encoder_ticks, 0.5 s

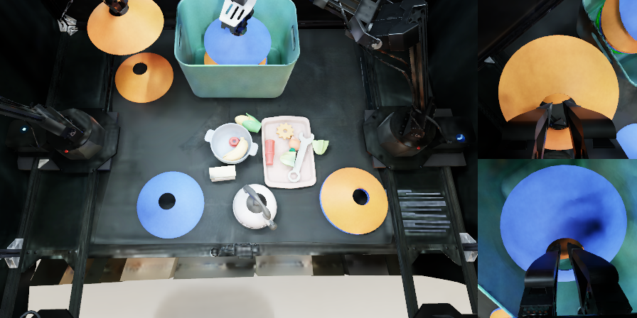R joints -29 34 -43 1 91 -1, 246 9 181, 5 11 -99, 89 -45 0, 7. L joints 52 -14 6 0 92 -3, 231 291 273, 10 -6 -99, -59 -81 -1, 12. Camera -318 18 814, 31 -1 -95, -1 -100 1
1722,2437,1561,2055,3083,2039,7,2639,1883,2121,2049,3093,2017,12

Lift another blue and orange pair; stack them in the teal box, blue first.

1730,2438,1622,2055,3019,2038,45,2639,1883,2121,2049,3093,2017,45
